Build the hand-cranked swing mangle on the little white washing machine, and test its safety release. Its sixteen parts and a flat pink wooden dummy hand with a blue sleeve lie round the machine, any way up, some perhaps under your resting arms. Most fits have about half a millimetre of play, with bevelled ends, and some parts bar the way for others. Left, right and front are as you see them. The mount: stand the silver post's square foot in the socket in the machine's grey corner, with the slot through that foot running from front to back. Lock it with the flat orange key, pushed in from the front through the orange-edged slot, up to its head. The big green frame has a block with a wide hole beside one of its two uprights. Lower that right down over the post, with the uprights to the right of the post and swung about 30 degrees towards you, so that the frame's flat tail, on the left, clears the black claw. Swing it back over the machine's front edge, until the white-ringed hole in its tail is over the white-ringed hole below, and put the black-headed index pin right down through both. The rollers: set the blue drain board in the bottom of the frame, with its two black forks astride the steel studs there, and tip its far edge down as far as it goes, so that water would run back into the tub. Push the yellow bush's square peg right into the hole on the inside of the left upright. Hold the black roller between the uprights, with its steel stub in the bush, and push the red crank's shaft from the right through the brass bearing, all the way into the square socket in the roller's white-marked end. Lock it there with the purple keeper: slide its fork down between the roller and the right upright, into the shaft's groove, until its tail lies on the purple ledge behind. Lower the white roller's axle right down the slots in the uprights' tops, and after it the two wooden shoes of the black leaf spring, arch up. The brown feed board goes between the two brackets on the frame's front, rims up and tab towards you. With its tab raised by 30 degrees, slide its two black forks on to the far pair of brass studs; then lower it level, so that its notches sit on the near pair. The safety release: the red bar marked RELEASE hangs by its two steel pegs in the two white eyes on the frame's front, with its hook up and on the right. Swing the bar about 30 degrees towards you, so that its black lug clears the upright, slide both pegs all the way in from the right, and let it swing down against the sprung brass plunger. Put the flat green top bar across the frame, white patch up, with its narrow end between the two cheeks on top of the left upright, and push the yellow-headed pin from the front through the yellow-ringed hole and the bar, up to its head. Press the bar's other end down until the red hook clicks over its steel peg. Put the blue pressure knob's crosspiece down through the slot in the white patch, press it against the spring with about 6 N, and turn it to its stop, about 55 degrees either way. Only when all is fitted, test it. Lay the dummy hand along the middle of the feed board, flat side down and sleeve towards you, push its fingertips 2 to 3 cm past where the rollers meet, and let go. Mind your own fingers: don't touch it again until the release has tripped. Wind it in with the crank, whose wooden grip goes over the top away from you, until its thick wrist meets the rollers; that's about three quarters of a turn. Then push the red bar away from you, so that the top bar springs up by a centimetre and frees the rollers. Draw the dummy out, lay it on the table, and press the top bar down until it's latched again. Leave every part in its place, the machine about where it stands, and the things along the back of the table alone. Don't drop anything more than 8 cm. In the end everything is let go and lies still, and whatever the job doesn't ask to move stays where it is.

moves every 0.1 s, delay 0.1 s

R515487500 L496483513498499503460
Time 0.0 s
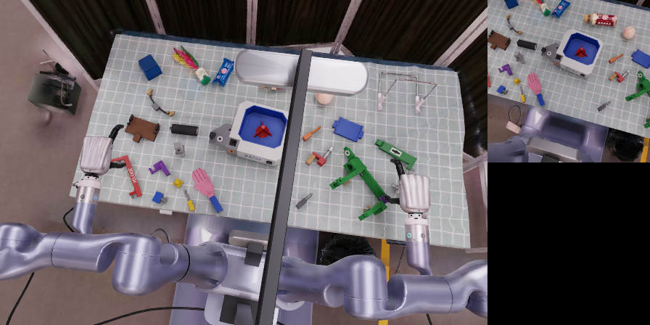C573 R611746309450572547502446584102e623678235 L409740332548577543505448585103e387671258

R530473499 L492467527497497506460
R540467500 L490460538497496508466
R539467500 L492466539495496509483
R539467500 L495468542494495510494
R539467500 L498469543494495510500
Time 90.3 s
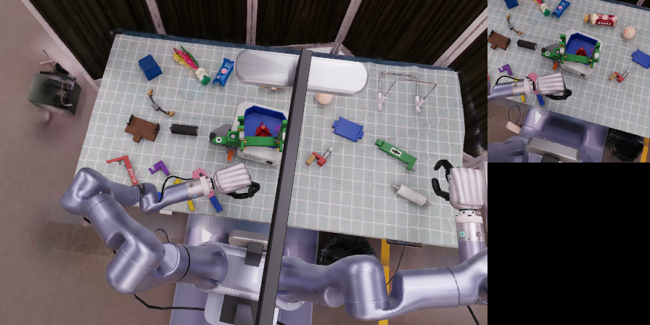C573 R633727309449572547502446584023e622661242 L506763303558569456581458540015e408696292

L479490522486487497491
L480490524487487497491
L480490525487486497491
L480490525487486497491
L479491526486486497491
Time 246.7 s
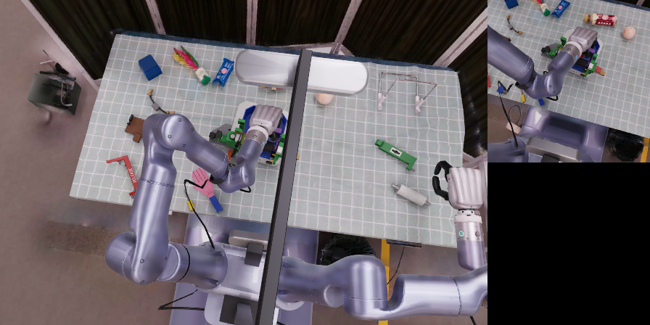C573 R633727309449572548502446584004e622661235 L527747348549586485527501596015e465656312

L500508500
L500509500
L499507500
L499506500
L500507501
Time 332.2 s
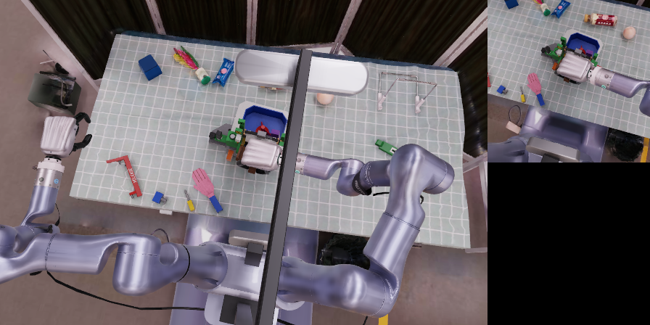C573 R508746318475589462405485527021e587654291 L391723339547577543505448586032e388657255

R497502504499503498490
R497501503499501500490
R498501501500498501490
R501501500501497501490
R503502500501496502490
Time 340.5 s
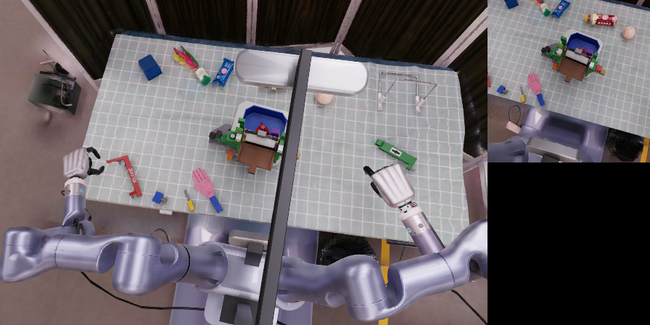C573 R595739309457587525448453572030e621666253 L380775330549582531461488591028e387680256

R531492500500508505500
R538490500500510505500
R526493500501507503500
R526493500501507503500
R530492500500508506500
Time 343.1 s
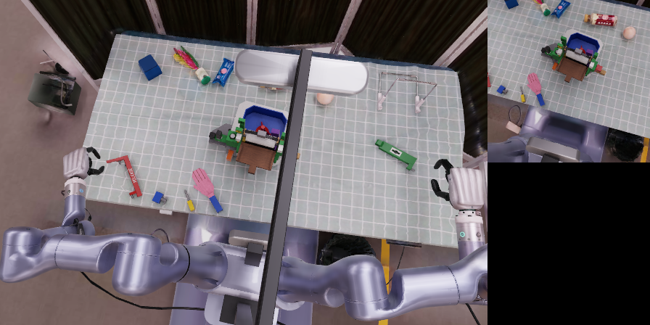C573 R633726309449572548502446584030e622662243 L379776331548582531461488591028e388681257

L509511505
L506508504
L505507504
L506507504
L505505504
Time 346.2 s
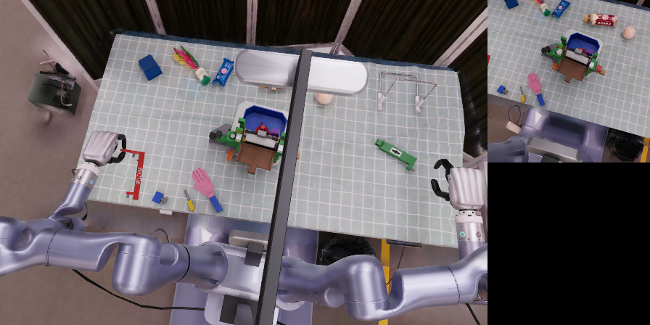C573 R633726309449572548502446584030e622662243 L409752334547588512515479597007e388661259

L523487498501512504499
L524488498502512504499
L529488497502514504499
L527488498502513504499
L526489498501513504499
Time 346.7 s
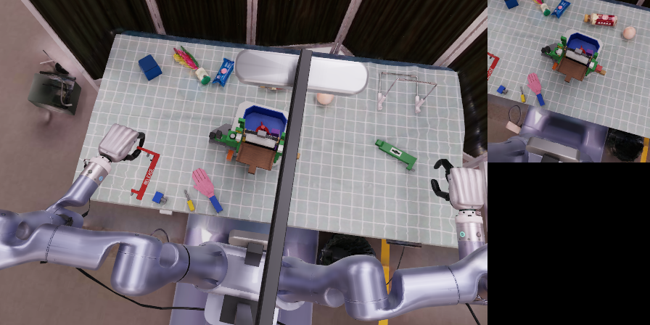C573 R633726309449572548502446584030e622662243 L424745333543590504540477589007e390655262

L530489498501514505499
L528490498502513504499e503491502
L528491498502512504499e503493501
L530491497502513504499
L530490498502513503499
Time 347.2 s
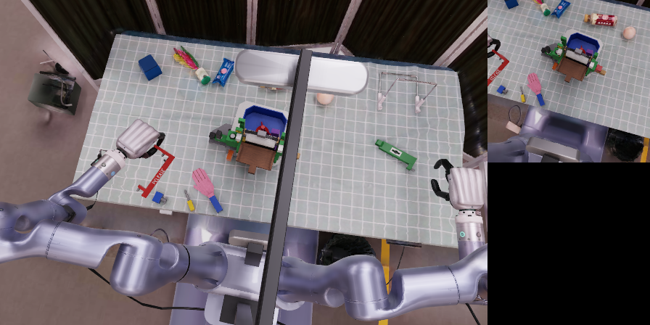C573 R633726309449572548502446584030e622662243 L438740332536593498560479577007e392650265

L530491498502513504499
L533492498502513505499
L532492498502513504499
L532493498501513504499
L533493497502513504499
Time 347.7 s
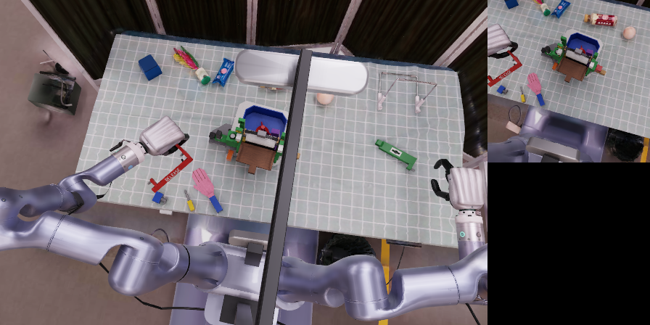C573 R633726309449572548502446584030e622662243 L455736332529595493577481560007e395646270

L535492497502513504499e504498509
L534494497502513504499
L535495498502513504499
L536496497502513504499
L522497498501508502499
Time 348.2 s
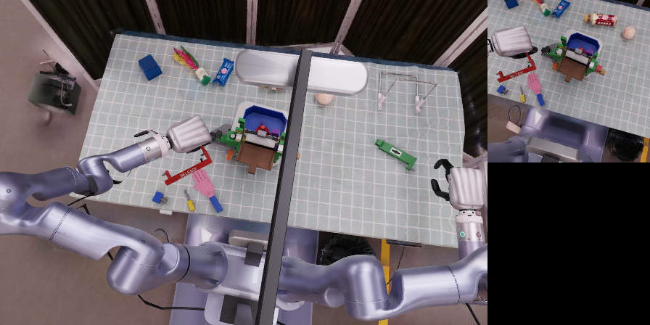C573 R633726309449572548502446584030e622662243 L474732331520598491591485539007e398645277

L522498497501508502499
L529498497502510504499
L538496496502513503499
L525497498501509502499
L523499499501508503499
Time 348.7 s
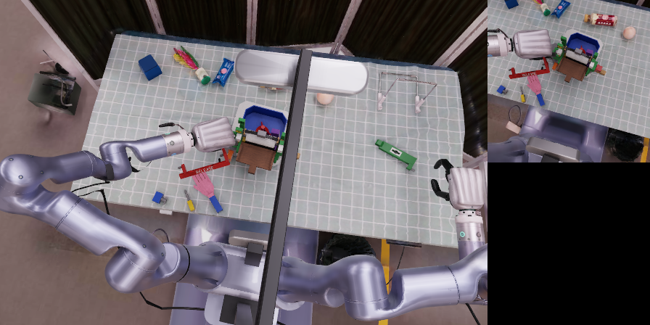C573 R633726309449572548502446584030e622662243 L487730330515598490596488524007e403645285

L529500498501510504499e512505518
L537498496502513503499e517505522
L525499499503509503499
L525500498502508503499
L530501497501510504499
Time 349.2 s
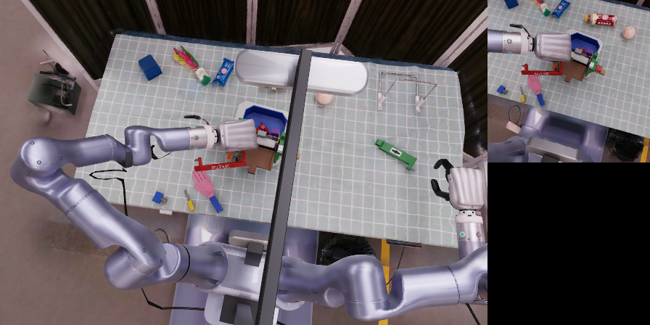C573 R633726309449572548502446584030e622662243 L502730329508599490599493508007e410646294

L536500496502512503499
L525500497502509502499
L525501497501508502499
L530502498502509503499
L537501495502512503499
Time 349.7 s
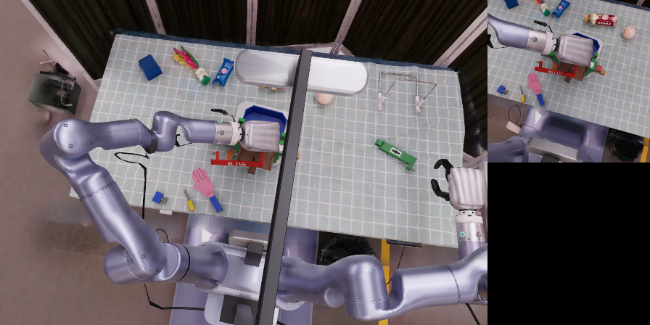C573 R633726309449572548502446584030e622662243 L517730328502600491600497492007e423645302

L525502496501509503499
L523503498502507503499e523504509
L525505500502507502499e524507510
L526504500503508501499
L520504498501506502499
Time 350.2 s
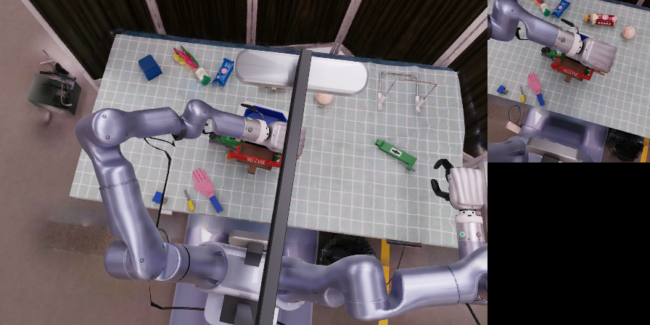C573 R633726309449572548502446584030e622662243 L531730328497600494598501478007e438645308

L512504498500504502499
L505504504
L501505509
L500505509
L500504506
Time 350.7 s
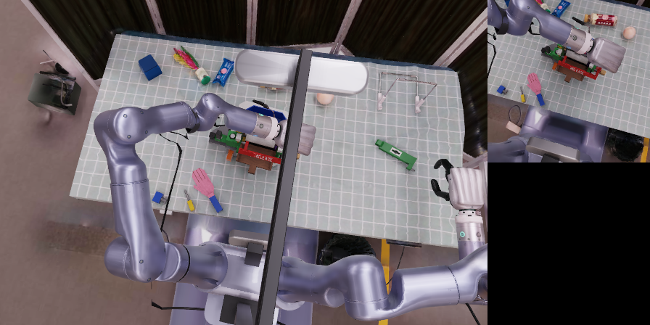C573 R633726309449572548502446584030e622662243 L536732330495600494596503474007e445646310

L500504506
L500504506
L500504505
L500503504
L499502502
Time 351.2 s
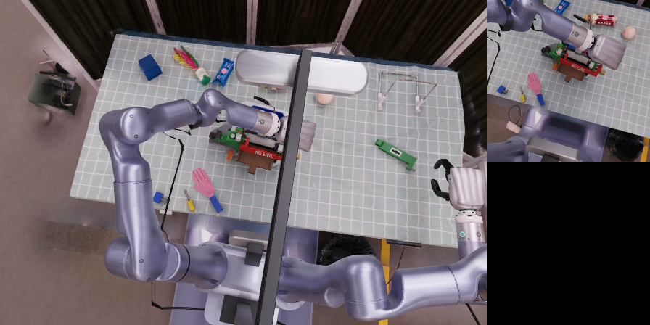C573 R633726309449572548502446584030e622662243 L537733333495600494596503474007e447648311

hold
hold
hold
L496501500
L495500500
L494499501
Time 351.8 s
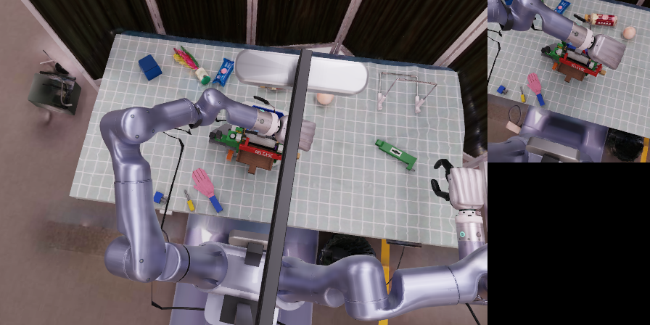C573 R633726309449572548502446584030e622662243 L536734333495600494596503473007e447649311

L494499502
L493500502
L493500503
L492500504
L492500505
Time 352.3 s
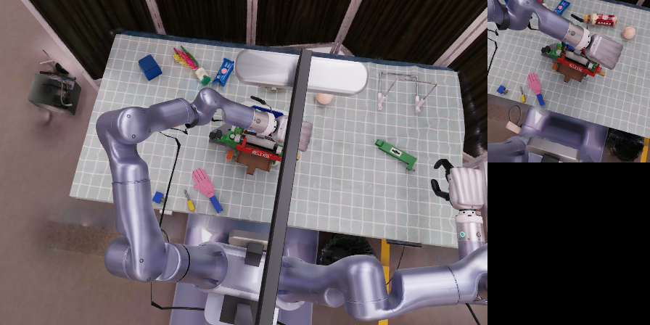C573 R633726309449572548502446584030e622662243 L534733333496600493596502473007e446648311

L494501505
L500500500500500500499
hold
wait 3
L502500500
L505500499
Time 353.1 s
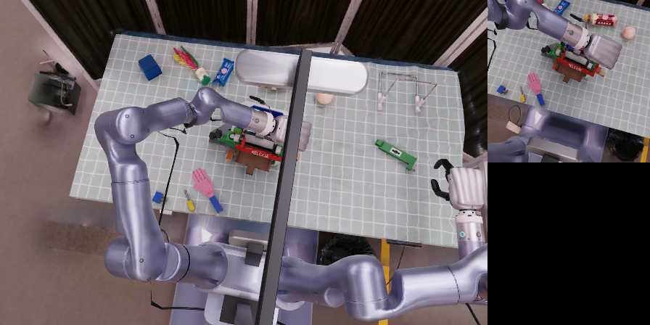C573 R633726309449572548502446584030e622662243 L534733333496600493596502473007e445648311

L504500499
L502499499
hold
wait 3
L500500499501501500499
L499500498502502500499
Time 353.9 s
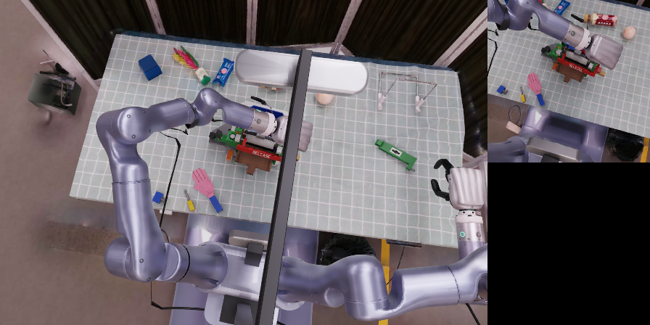C573 R633726309449572548502446584030e622662243 L535733332495600494596503473007e446648311

L497500499
L495500501
L494500503
L493500503
L492501504
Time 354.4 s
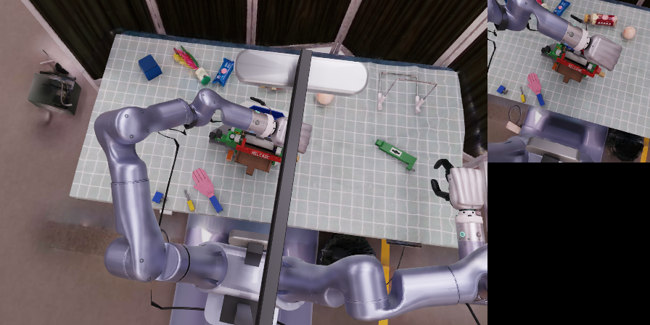C573 R633726309449572548502446584030e622662243 L534733332496600494596502471007e445648311

L491501505
L494501503
L496501503
L497501503
L498500502
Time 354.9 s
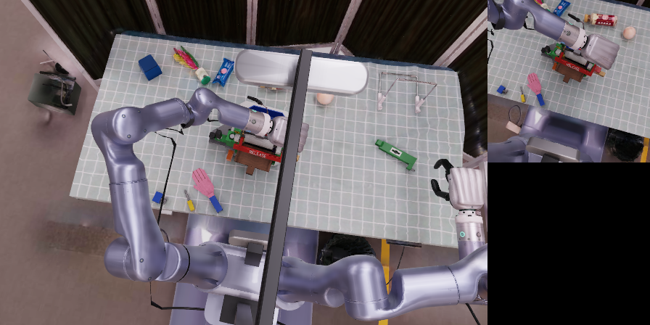C573 R633726309449572548502446584031e622662243 L532733332496600495596503471007e444648310

L498500502
L498500501
L498500501
L499500501
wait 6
L499500501501500500523
L499500501500500500523
L500499501500500500511
hold
hold
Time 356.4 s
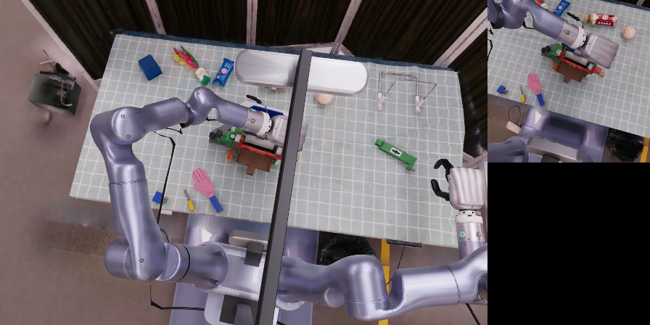C573 R633726309449572548502446584031e622662244 L531733333495600496596503471018e443648310

hold
hold
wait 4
R503513507496505500518 L500493500
R507525514492509500518 L500486501
R506528517491509502510 L500483502
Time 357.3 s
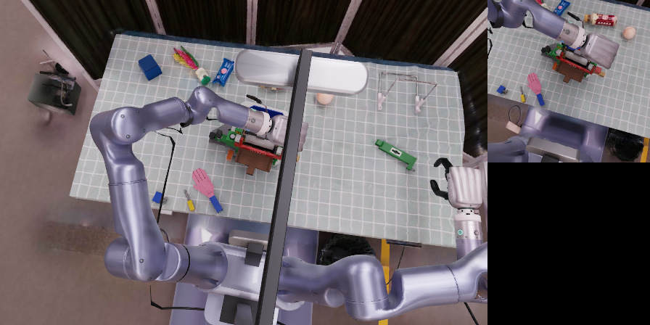C573 R635730311452574547505449586040e622662245 L531732333495600495596503471018e442646310

R506528517491508502505 L487483502500495498500
R506530517491509502500 L474482503500491496500
R506529517491509501500 L469482505500489495500
R505529517491508502500 L469484505500489494500
R505528517491508502500 L467487503500488494500
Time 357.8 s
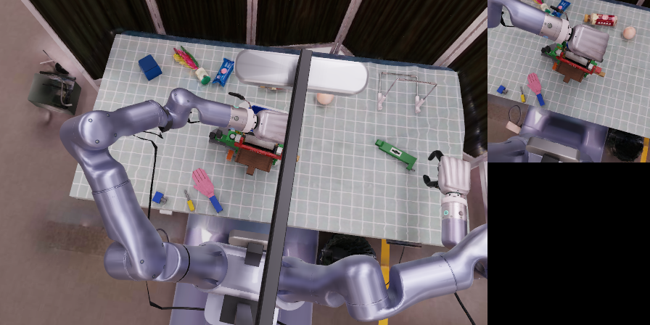C573 R639744319458581542520464591044e621662252 L522723333501600496598498481018e431641304

R505529517491509501500 L465489504500487494500e456502477
R502518511495506501500 L478492503499492497500e472503485
R501519511495505502500 L477493504500492497500
R506525513492508501500 L471491503501491495500
R505529518491509501500 L463492504499487494500
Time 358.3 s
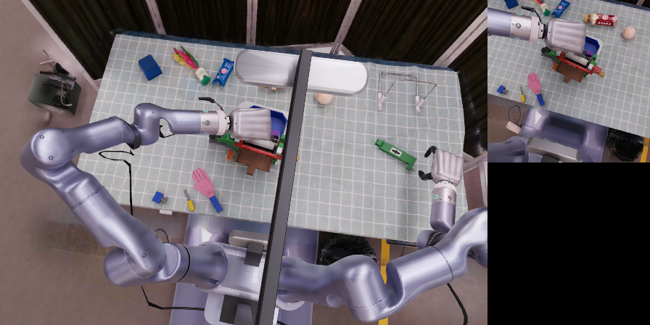C573 R643756325463586536533476591045e619665260 L507718334510599497599490498018e414641294

R501517512495505501500 L479494503500492496500
R501518511495505502500 L479494502499492496500
R506525513492508501500 L471492502500490495500
R504530518491508501500 L463493503500488495500
R503530519492509502500 L464493502499488494500
